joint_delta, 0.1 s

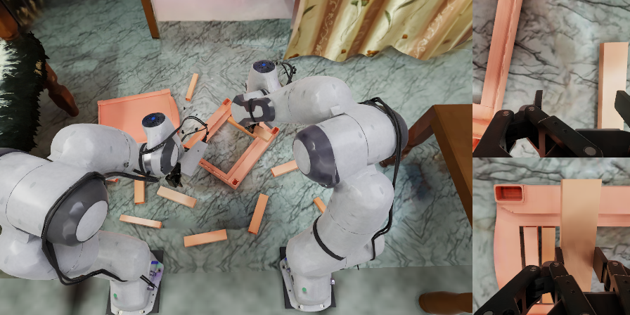R joints 13 12 4 -129 0 142 -37, 517 -138 119, 1 1 -100, -80 60 0, 36. L joints -11 -7 -14 -161 -23 151 -72, 319 136 85, -9 -14 -99, -91 41 3, 80. Camera -129 -30 1114, 46 -3 -89, -3 -100 2

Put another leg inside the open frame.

R529594503600488486549465 L492440520404428544574501
